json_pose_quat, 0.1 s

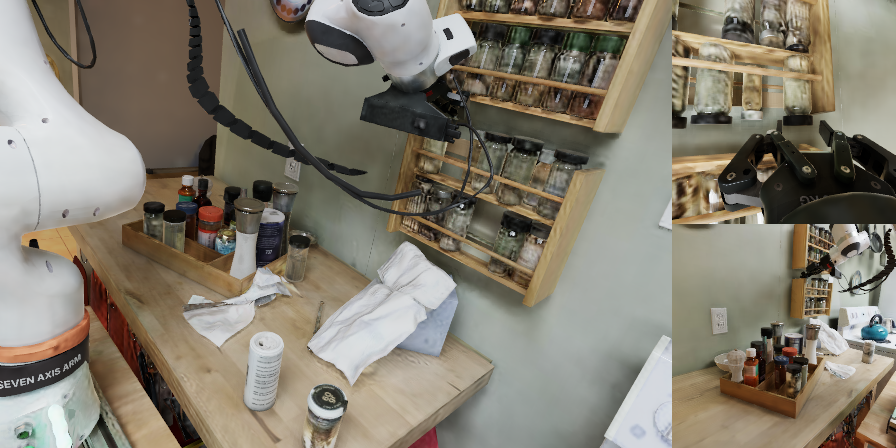R 642 -69 443, 87 19 -45, -21 98 1, 60. Camera -74 -515 520, 69 62 -37, 71 -68 18
{"arm": {"position": [0.642, -0.069, 0.443], "rotation": [0.523, -0.087, 0.846, 0.057], "gripper": 0.060}}

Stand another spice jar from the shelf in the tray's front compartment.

{"arm": {"position": [0.651, -0.070, 0.437], "rotation": [0.527, -0.084, 0.844, 0.056]}}
